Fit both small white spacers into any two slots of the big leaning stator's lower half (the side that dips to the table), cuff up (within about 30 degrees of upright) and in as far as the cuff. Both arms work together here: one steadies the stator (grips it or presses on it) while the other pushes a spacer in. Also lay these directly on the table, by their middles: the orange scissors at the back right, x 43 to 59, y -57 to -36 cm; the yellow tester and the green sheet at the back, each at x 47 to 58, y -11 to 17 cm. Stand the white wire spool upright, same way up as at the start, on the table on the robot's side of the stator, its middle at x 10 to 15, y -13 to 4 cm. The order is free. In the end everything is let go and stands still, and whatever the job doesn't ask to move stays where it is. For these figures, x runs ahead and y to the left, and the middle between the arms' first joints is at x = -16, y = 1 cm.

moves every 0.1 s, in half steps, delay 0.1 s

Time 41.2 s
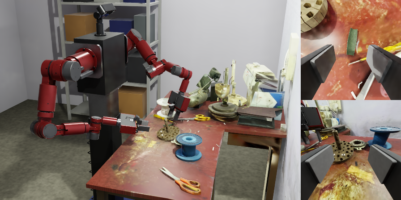C520 R495690667598519511510506401057e371673619 L531702724467593482452500588052e517637793

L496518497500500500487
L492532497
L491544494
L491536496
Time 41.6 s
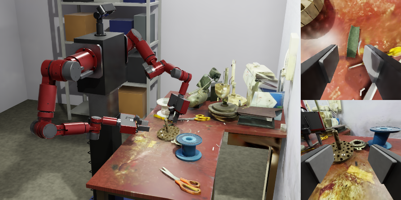C520 R495690667598519511510506401057e371673619 L530709723467593482451500587040e516638792

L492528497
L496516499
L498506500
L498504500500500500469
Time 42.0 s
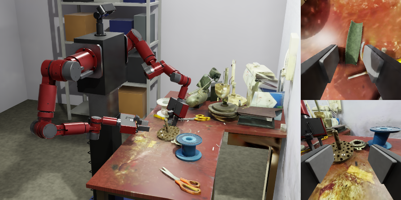C520 R495690667598519511510506401057e371673619 L530713723467593482451500587040e515638791

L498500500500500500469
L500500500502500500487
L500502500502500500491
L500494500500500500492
